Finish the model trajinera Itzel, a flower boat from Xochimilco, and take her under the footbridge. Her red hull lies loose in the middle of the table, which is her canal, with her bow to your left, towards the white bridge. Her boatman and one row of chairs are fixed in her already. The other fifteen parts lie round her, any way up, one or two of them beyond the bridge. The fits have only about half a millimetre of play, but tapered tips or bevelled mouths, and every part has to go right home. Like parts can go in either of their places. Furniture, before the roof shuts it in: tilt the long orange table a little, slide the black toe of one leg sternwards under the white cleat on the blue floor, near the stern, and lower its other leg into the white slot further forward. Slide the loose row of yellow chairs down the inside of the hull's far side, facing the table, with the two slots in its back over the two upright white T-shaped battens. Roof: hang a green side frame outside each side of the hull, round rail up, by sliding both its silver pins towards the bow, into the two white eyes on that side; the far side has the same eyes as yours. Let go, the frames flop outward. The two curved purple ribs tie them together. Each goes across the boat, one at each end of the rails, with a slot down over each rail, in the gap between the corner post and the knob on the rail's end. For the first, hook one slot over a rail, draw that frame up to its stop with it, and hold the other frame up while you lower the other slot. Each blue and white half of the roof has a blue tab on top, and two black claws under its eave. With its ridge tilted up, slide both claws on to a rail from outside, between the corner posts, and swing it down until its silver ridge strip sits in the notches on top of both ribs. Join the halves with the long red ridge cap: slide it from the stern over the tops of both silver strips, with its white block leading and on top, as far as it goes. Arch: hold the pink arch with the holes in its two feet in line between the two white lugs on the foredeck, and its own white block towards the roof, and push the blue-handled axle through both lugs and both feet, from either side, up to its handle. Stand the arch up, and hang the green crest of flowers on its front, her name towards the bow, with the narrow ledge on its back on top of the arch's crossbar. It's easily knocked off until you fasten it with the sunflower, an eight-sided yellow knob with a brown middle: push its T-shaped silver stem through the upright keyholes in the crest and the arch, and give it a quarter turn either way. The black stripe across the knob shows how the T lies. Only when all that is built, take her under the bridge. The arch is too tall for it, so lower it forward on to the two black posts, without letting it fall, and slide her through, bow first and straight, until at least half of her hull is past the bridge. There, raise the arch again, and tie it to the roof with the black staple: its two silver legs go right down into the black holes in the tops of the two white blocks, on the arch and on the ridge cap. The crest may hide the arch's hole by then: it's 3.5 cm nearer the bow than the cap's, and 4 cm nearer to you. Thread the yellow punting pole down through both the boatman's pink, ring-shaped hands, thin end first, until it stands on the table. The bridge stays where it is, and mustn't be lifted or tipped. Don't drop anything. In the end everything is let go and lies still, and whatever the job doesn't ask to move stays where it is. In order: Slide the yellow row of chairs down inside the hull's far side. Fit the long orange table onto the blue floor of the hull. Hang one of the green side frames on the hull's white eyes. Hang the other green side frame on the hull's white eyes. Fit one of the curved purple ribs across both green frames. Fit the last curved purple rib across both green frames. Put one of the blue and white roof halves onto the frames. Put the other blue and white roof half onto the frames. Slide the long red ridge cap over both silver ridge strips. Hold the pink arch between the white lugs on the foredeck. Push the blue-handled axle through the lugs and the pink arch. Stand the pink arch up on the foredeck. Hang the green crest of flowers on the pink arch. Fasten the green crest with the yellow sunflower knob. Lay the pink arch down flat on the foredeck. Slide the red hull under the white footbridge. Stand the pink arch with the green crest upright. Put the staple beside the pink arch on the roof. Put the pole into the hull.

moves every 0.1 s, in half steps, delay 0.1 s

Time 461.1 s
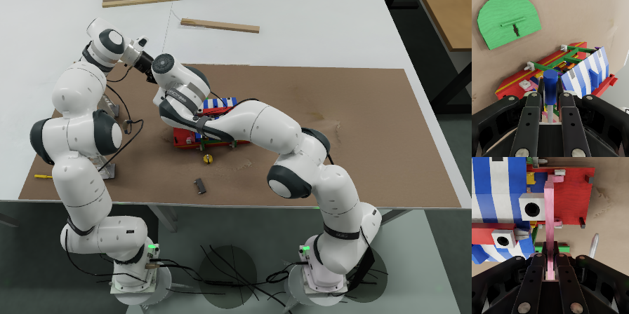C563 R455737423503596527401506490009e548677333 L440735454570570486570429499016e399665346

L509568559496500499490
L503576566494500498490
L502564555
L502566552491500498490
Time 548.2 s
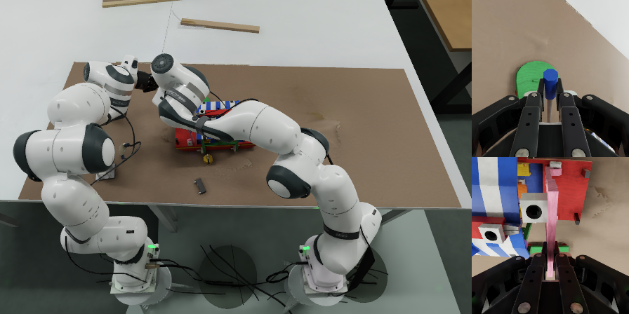C563 R454736423503596527401506490009e548677333 L430745464561566544569429511016e402654329

hold
hold
hold
hold
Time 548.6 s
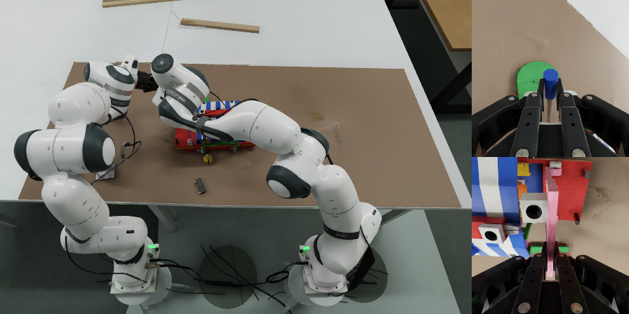C563 R454736423503596527401506490009e548677333 L430746464561566544569429511016e402654329

L489464485
L478432470499500499490
L462398443496506507490
L448374420495510517490
L441364400494514524490
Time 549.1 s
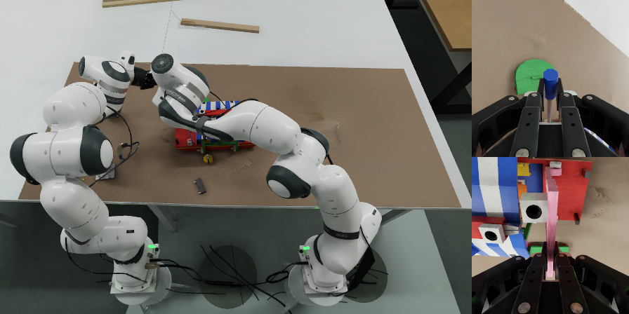C563 R454736423503596527401506490009e548677333 L427738462560568541571431510016e401653324

L444364392495516527490
L449374383495522530490
L455384382496526531490
L467402383501532533490
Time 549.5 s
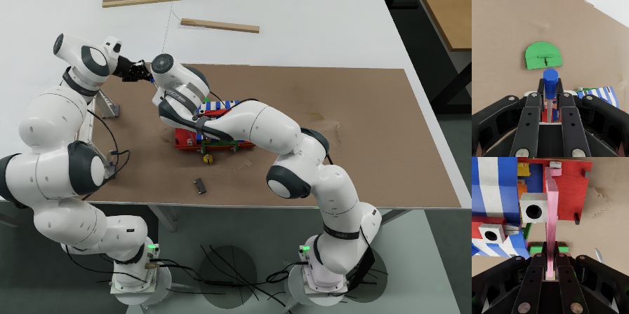C563 R454736423503596527401506490009e548677333 L418718448553578533582442504016e401648310

L479418385503536532490
L492438389505540531490
L501450394507544528490
L504468423507534519490
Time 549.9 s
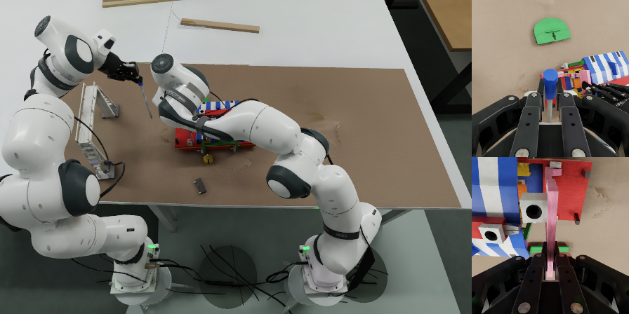C563 R454736423503596527401506490009e548677333 L414706432544587524590457490016e402647297

L512478423510538519490
L518486417510544522490
L524490406510550525490
L529490398512552526490
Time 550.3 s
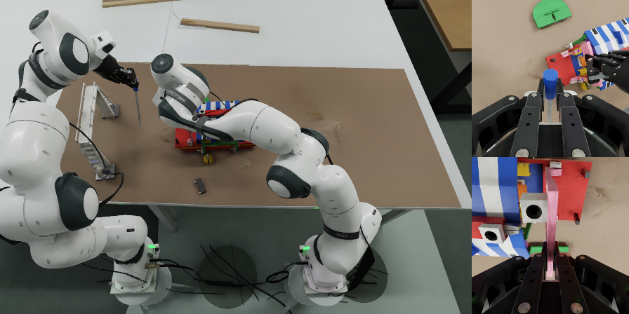C563 R454736423503596527401506490009e548677333 L414701421538591518591468473016e403647290

L530492396513554525490
L532494395513554525490
L532500395513554525490
L533504396513556525490
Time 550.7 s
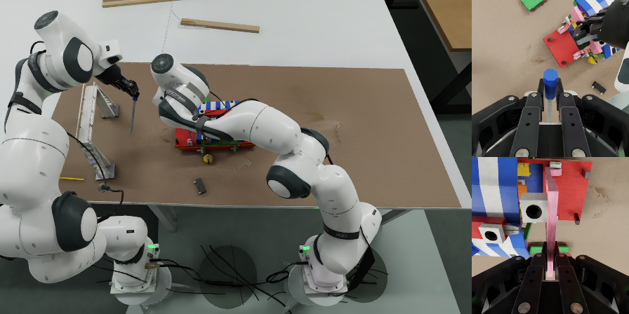C563 R454736423503596527401506490009e548677333 L417699410530594514586479453016e403648282

L535510397513556525490
L535512397513556525490
L536516399513556525490
L535518400513556525490
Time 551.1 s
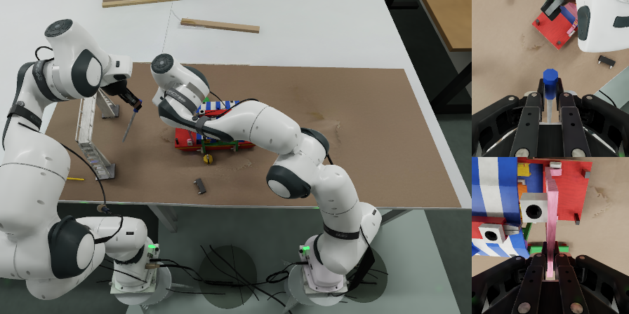C563 R454736423503596527401506490009e548677333 L421698395520597511571494430016e403651269

L536520401513556525490
L536520401512556526490
L535522403512558526490
L534524404510556525490
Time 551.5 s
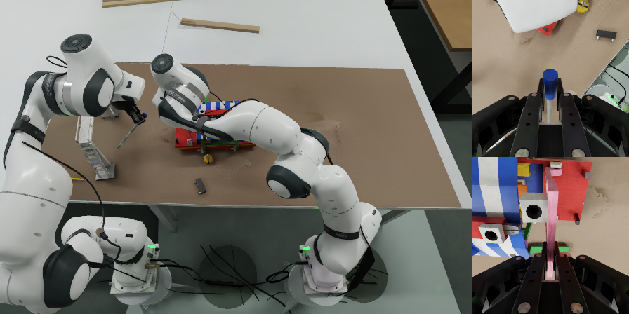C563 R454736423503596527401506490009e548677333 L427699382510599512552505415016e402655259

L525522429508542518490
L522522436507540517490
L519524442507538517490
L519524445504538517490
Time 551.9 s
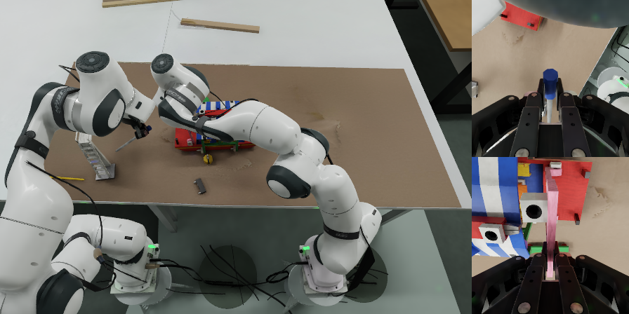C563 R454736423503596527401506490009e548677333 L430700372502599514534512407016e399660251

L517520456505530512490
L515520462504528511490
L512518465504526511490
L511518467502524510490
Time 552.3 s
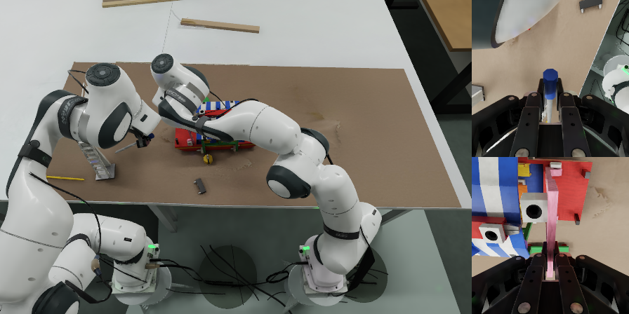C563 R454736423503596527401506490009e548677333 L433701367498599516522516404016e396663247

L512518468502522510490
L512518471502522510490
L511518472502522510490
L511518472501522508490
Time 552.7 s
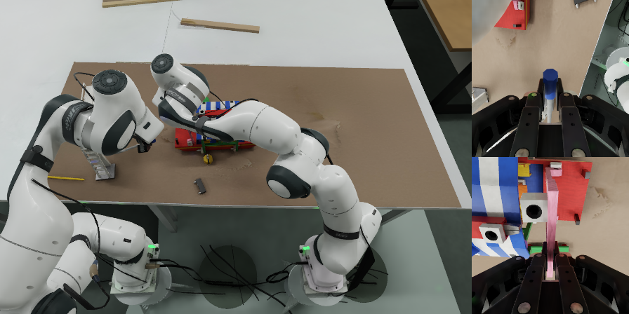C563 R454736423503596527401506490009e548677333 L434702363495598517515517403016e395664245

L508516475502520507490
L506514481502516504490e499516480
L503514487500512503490
L502514489500512503490
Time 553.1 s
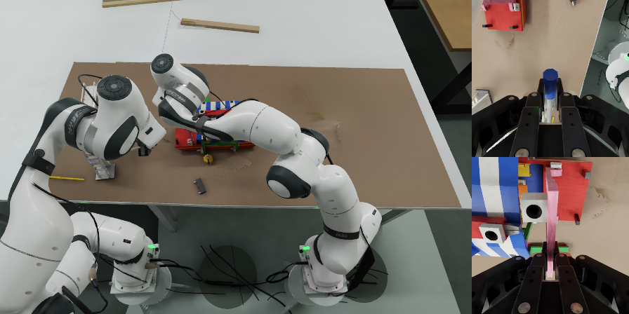C563 R454736423503596527401506490009e548677333 L435702361494598518510518402016e394665244

L502514491500510503490
L502514491500510503490
L504512493500508503490
L501508496
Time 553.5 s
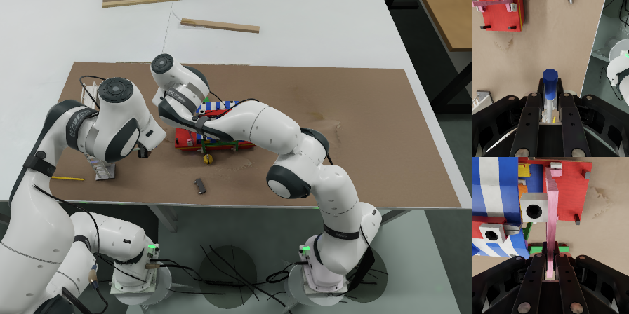C563 R454736423503596527401506490009e548677333 L435703360493598517506518402016e394666243

hold
hold
L503498503
L504498504
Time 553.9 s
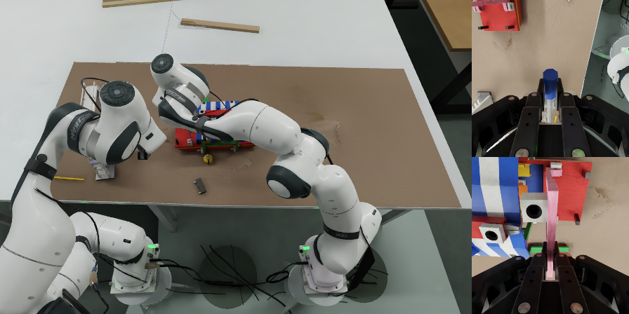C563 R454736423503596526401506490009e548677333 L435704360492598518504518402016e394667242

L507500504
L507500504
L506500502
L503500503
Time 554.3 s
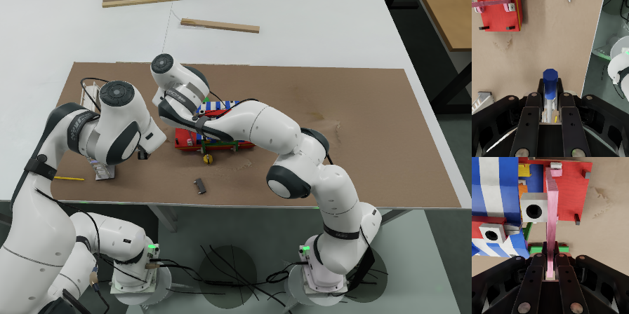C563 R454736423503596526401506490009e548677333 L435704360492598518504518402016e394667242

hold
hold
L511506478500514506490
L521510458502528515490
L529516437501540523490
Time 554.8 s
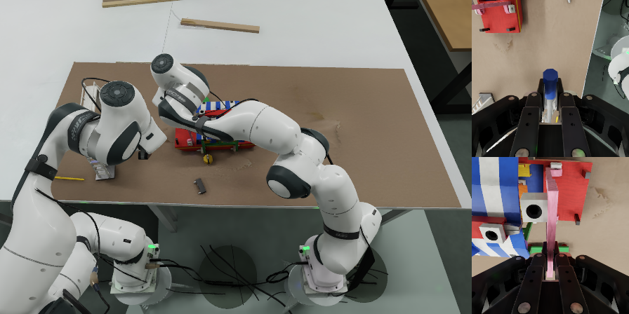C563 R454736423504596526401506490009e548677333 L436704359492598518501519402016e394667241

L529518425503544527490
L522520421503546530490
L514520424505548531490
L508520430503548532490
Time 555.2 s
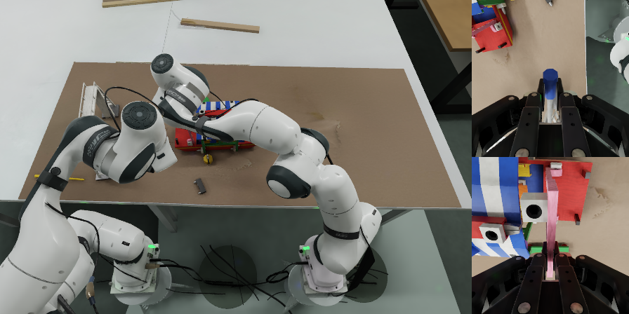C563 R454736423504596526401506490009e548677333 L443707350486597522477518404016e390670239

L506520436505548534490
L506522442503548532490
L505524446503548532490
L506526451502550534490
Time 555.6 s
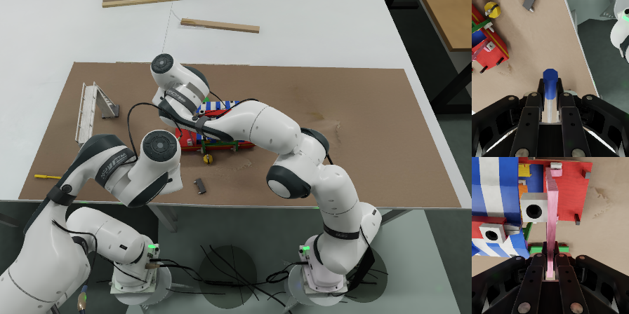C563 R454736423504596526401506490009e548677333 L448711341480594527452514413016e383674237

L505528459502550534490
L505530467502550531490
L506534476500550530490e444494533
L506538490500552527490e446488540
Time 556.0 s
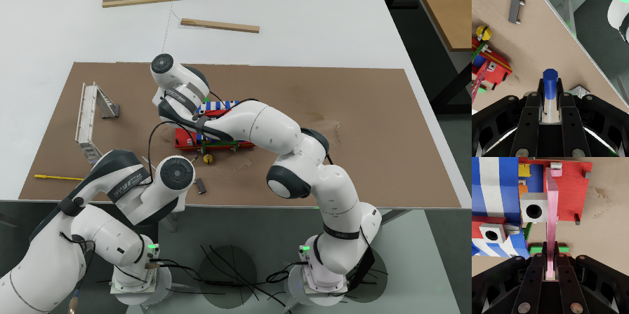C563 R454736423504596526401506490009e548677333 L451717334474591532431506428016e377675239

L511544502499554526490
L513556522497556521490
L514564539494556519490
L510570555494554513490
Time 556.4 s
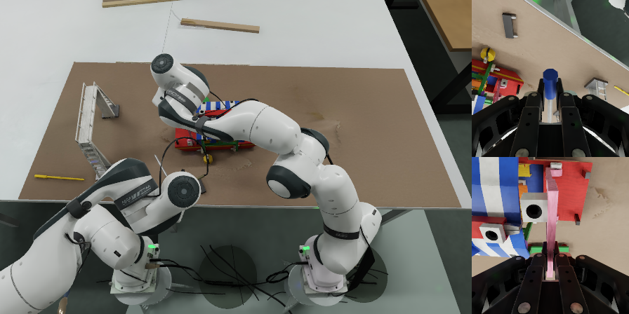C563 R454736423504596526401506490009e548677333 L454724333475589537414497449016e372674243

L508572563491552510490
L505560552493542507490
L506560551493538505490
L507564552495540503490
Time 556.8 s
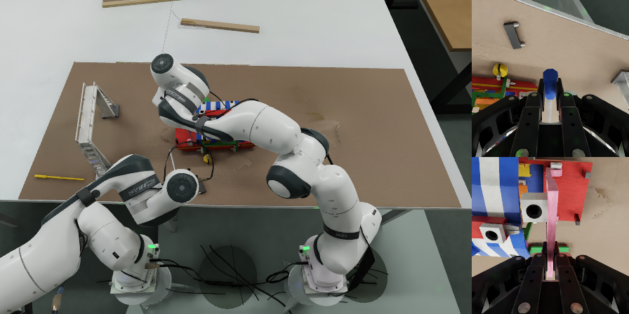C563 R454736423504596526401506490009e548677333 L455734341480590539405492470016e370671247

L509564553495538503490
L510572552494534500490
L511572547494530500490e499462558
L511564539496524499490e502462555
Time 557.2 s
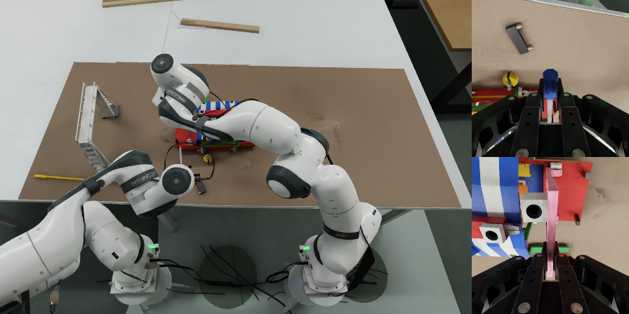C563 R454736423504596526401506490009e548677333 L456744349488591539401492487016e370668251

L512556529494518498490
L513548522494512498490
L511534515497508497490
L509528514499506499490
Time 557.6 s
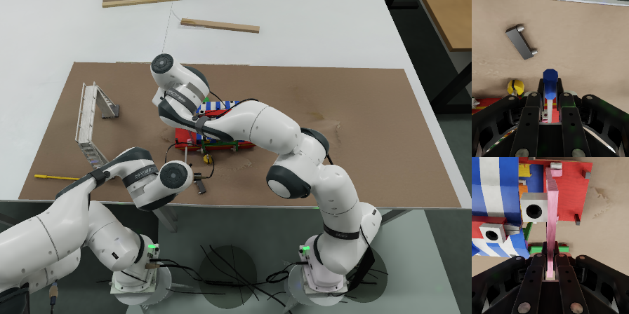C563 R454736423504596526401506490009e548677333 L457752354493593537400495494016e372664256

L508524512499504499490
L507522514
L504516511
L502516513500502500490
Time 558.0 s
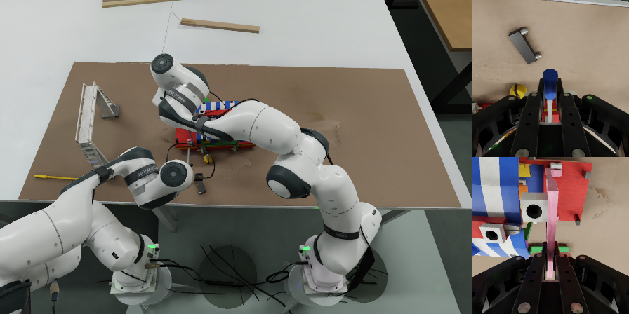C563 R454736423504596526401506490009e548677333 L459756355495593535400497495016e373661259

L502516513
L502518515500500500490
L502520515500500500490
L502514513e503484530
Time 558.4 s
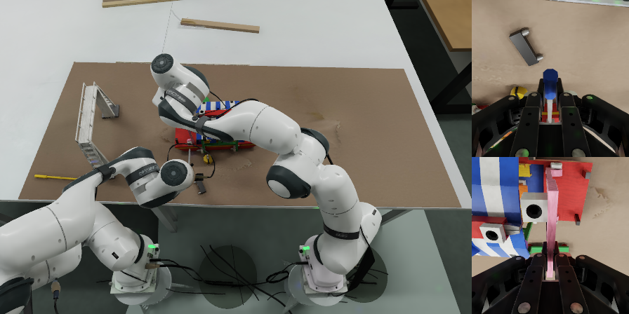C563 R454736423504596526401506490009e548677333 L459758355496594534400498495016e375660260

L501510511e499488526
L502506507
L503502503
L504500501
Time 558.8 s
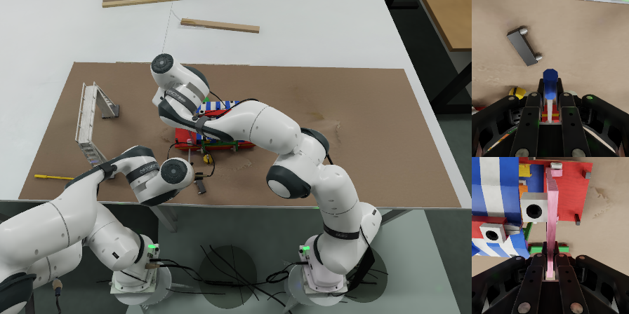C563 R454736423504596526401506490009e548677333 L459759357496594534400498495016e376659261

L504500501
L506502500
L504502498
hold
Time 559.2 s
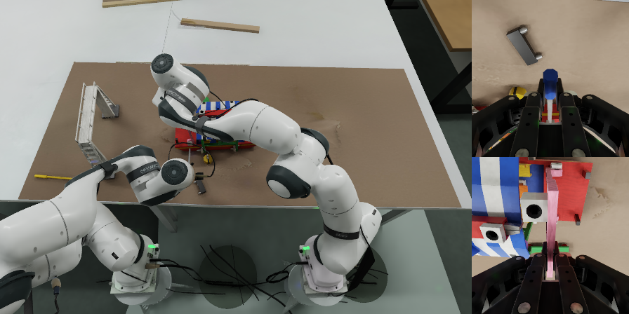C563 R454736423504596526401506490009e548677333 L459760357496594535400497495016e375659263

hold
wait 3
R503500497501500501491
R504500496504500504491
R507500493506500505491
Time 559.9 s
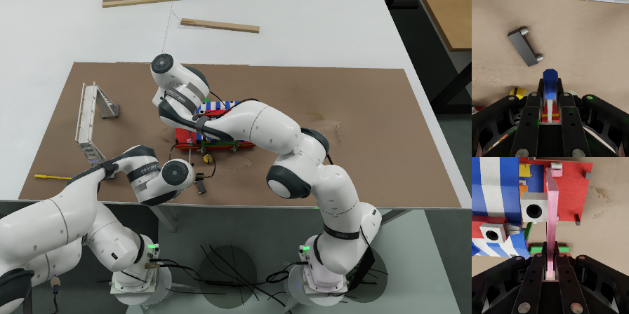C563 R454736423503596527401506490009e548677333 L459760357496594535400497495016e375658263

R509500490506502505491
R512500489507504504491
R513500488507504504491
R513500488507504504491
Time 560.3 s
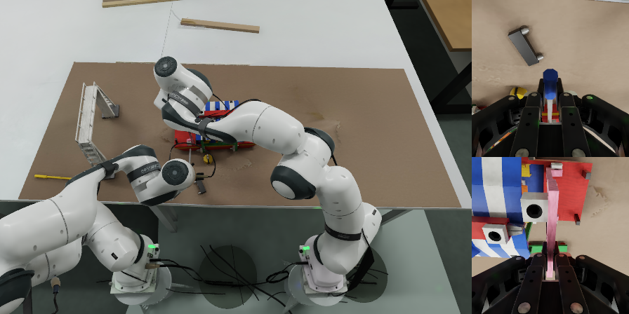C563 R454737422500596529401504489009e550673331 L459760357496594535400498495016e375658263

R513500488507506504491
R513498488506506502491
R512500487507506501491
R511500488506506500491
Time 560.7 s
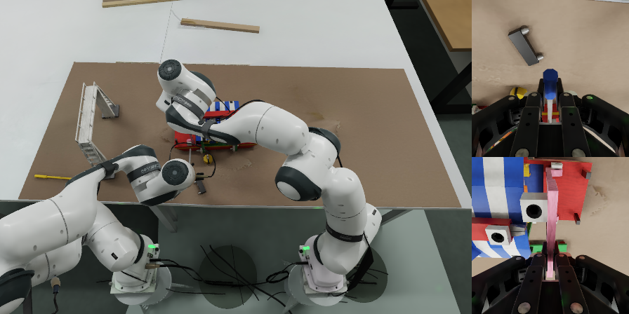C563 R455736422498595531401501489009e553670329 L459760357496594535400498495016e375658263

R511500488506506500491
R509502490504506498491
R511506491503506497491
R514510491501506496491
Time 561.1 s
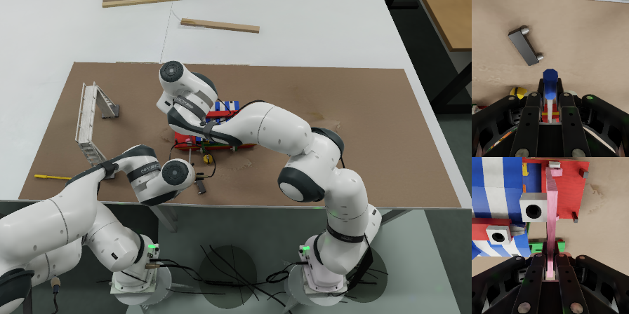C563 R455735421496594533401499489009e554669328 L459760357496594535400498495016e375658263

R515512492501506496491
R512512492501504496492
R508508494
R502504494
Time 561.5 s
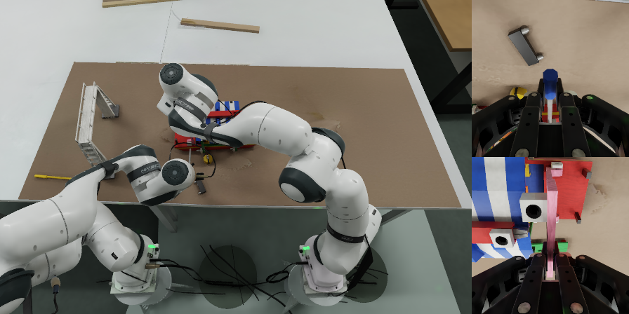C563 R456736421498594534400501491009e555668328 L459760357496594535400498495016e375658263

R501500496
R501500496
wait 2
L499502507501498496490
L498506511501498493490
L498510517502498489490
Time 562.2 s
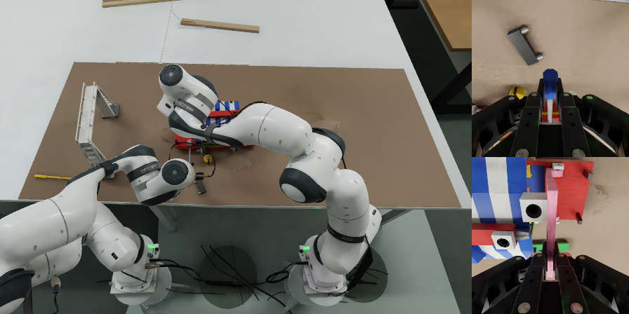C563 R457736420498594534400501491009e555668327 L459760357496594535400498494016e375658263

L500514518503498487490
L498518517505500488490
L497518516505500491490
L497516513504502493490
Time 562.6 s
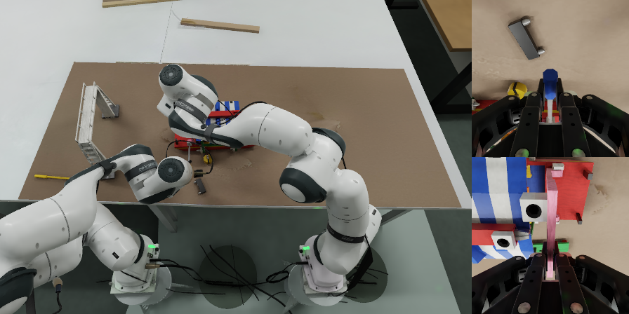C563 R457736420498594534400501491009e555668327 L459760360499593536400502492016e376658263

L498516511504502496490
L499516513504502496490
L501516511505502497490
L501514508
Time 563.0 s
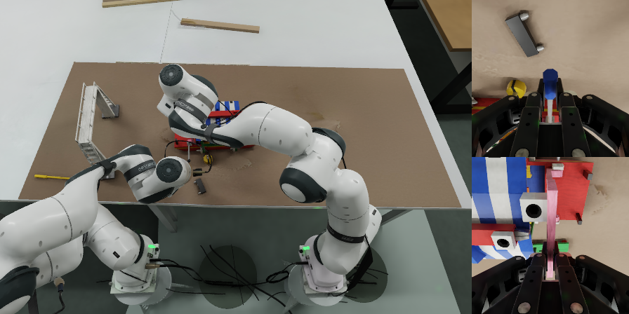C563 R457736420498594534400501491009e555668327 L458761362500593537400503492016e377658263

L502512504e496496510
L501508501e495498509
L504508498
L507506495
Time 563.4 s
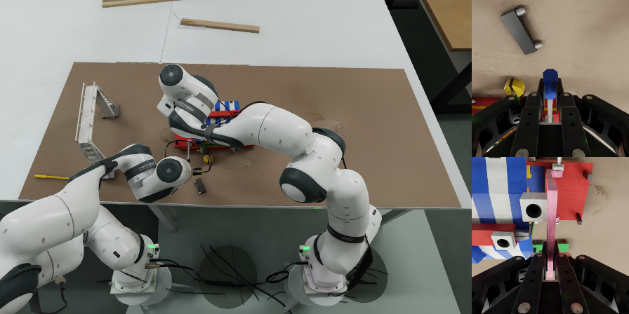C563 R457736420498594534400501491009e555668327 L458762363500592538400503493016e378657264

L507506495
L505506497
L504504496
L502504494
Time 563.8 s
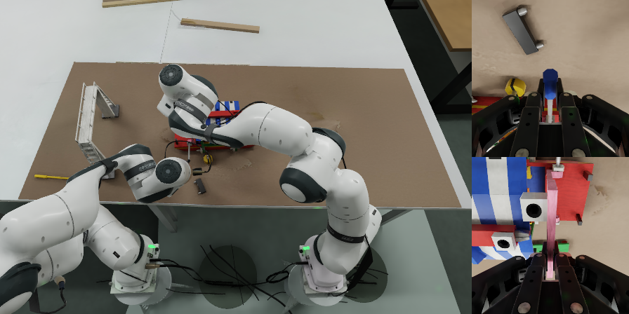C563 R457736420498594534400501491009e555668327 L458763363501592539400504493016e378657264

L501502496
hold
hold
hold
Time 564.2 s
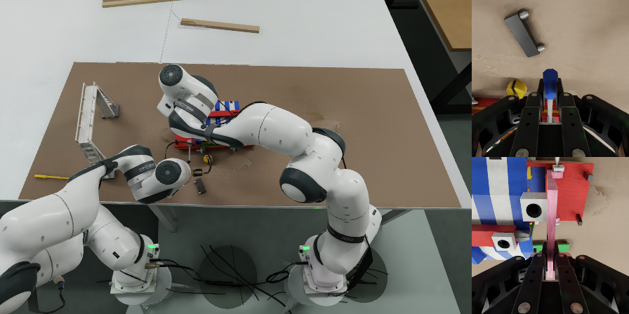C563 R457736420498594534400501491009e555668327 L459763363502592539400505493016e378657264

hold
L499500504
L498500506
L498502509503500500490
L498504509
L496506510504498501490
L495508512
L494508513
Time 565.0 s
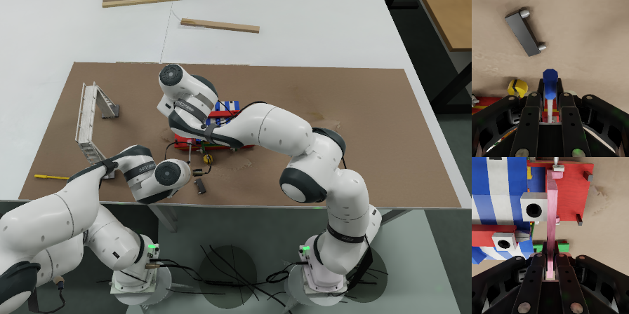C563 R457736420498594534400501491009e555668327 L459763363503592540400506493016e378657264

L495508514504498501490
L495508517506500502490
L496508520506500502490e522490509
L497508521507500504490e523488510
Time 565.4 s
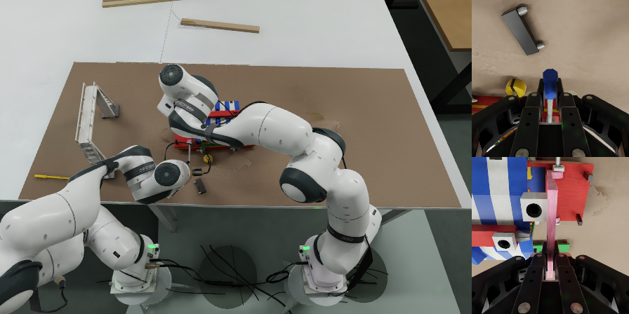C563 R457736420498594533400501491009e555668327 L458764364503591541400506493016e379656265

L498508520506500502490
L500508521506500502490
L499508523
L499508523507500501490
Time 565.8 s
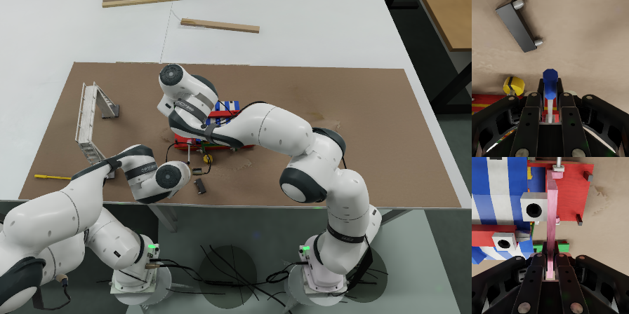C563 R457736420498594533400501491009e555668327 L458766366502590544400505493016e381655266

L500508521507500501490
L501506517
L499504513e519492509
L499502510
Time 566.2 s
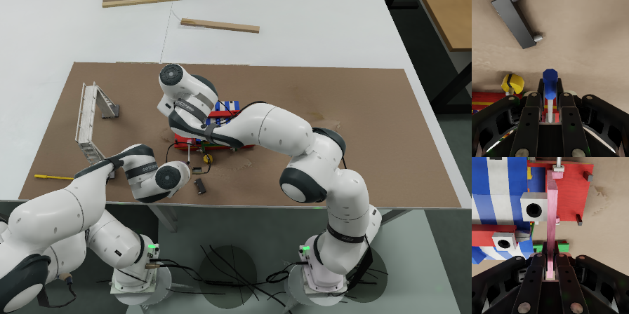C563 R457736420498594533400501491009e555668327 L458767368502589546400506494016e383655266

L501500508
L501500508
L501498508
L501498508
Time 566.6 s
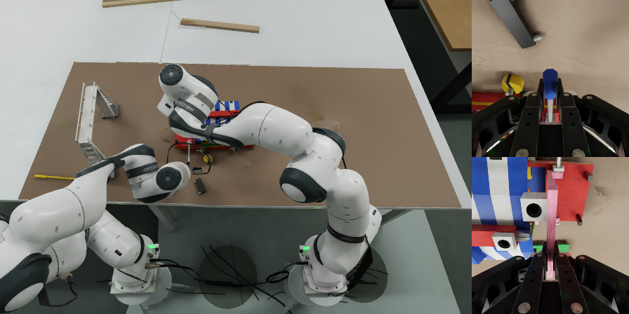C563 R457736420498594533400501491009e555668327 L458767368502588547400505494016e384654267

L501498508
L502498507
L500498506
hold
hold
